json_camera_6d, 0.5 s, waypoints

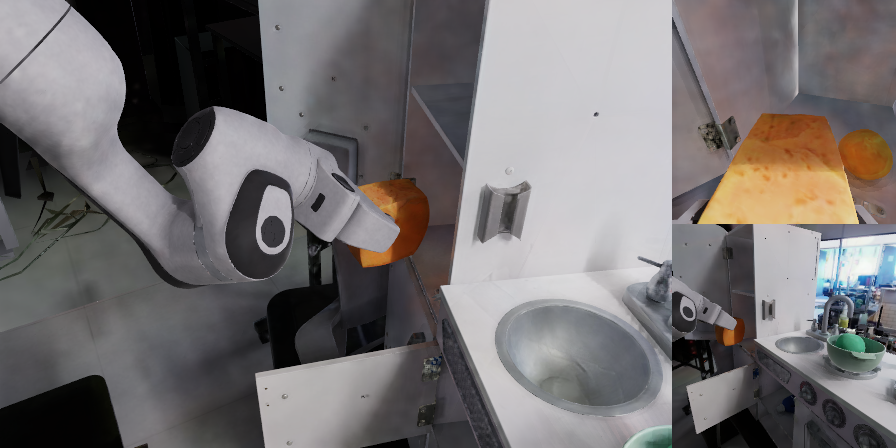R 46 -23 789, 68 23 70, 50 55 -67, 52. Camera 540, 0 -83 -56
{"arm": {"position": [0.046, -0.023, 0.789], "rotation": [0.539, -0.803, -0.256, 0.502, 0.550, -0.668], "gripper": 0.052}}

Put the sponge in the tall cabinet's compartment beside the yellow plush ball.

{"arm": {"position": [0.133, -0.029, 0.830], "rotation": [0.524, -0.809, -0.266, 0.510, 0.548, -0.663], "gripper": 0.048}}
